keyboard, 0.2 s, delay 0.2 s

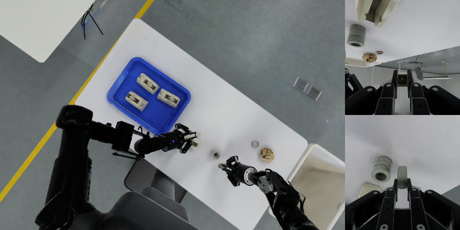R 251 899 -219, -35 94 -2, 5 0 -100, 18. L 97 855 -62, 81 57 15, -18 1 98, 17. Camera 1003, 0 100 3, 100 0 0

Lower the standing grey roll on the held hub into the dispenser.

R> x18 L> x6
